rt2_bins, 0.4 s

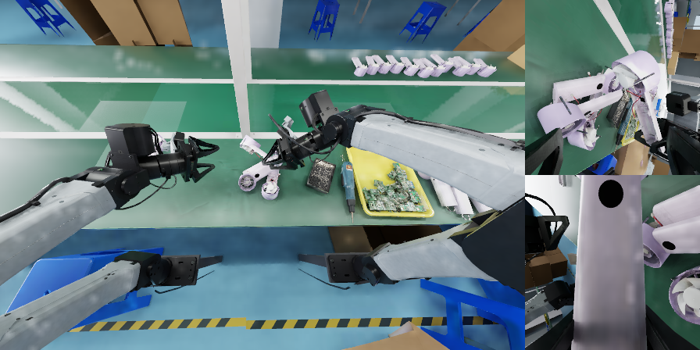R 287 -21 163, -10 80 -59, 11 -58 -80, 40. L 309 158 161, 50 -73 -47, 28 -37 88, 76. Camera 51 12 545, 46 -2 -89, -1 -100 2

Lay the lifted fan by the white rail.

0 123 133 134 169 150 104 162 122 98 138 102 119 141 56
